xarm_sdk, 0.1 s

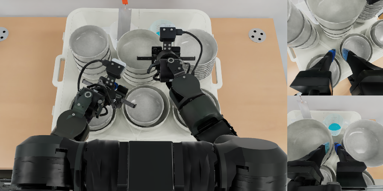R 450 -51 133, 73 2 -68, 2 -100 -1, 13. L 326 80 117, 57 -31 -76, -47 -88 1, 19. Camera -95 11 981, 42 0 -91, 1 -100 1
right.set_servo_cartesian([449.7, -51.2, 133.3, -179.4, -47.0, 0.9])
right.set_gripper_position(116)
left.set_servo_cartesian([326.4, 80.1, 117.2, 179.5, -40.4, -27.7])
left.set_gripper_position(172)

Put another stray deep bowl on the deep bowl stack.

right.set_servo_cartesian([445.6, -54.7, 154.0, -179.2, -46.2, 0.4])
right.set_gripper_position(177)
left.set_servo_cartesian([322.2, 61.5, 90.5, 178.5, -40.4, -29.1])
left.set_gripper_position(176)
